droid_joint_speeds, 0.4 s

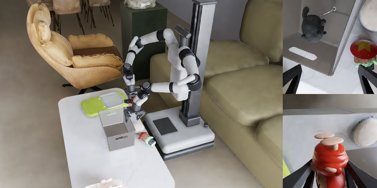R joints -59 39 -74 -103 -39 -31 -57, 367 -13 153, 0 21 -98, 2 98 21, 42. L joints -50 67 -58 -119 4 51 -46, 456 241 195, 26 -2 -97, -94 -24 -25, 84. Camera 870 1480 1294, -30 -77 -56, -93 36 0

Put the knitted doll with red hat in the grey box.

[0.00, 0.00, 0.00, 0.00, 0.00, 0.00, 0.00, 1.00, 0.45, 0.39, -0.01, -0.32, 0.67, 0.11, 0.90, 0.01]
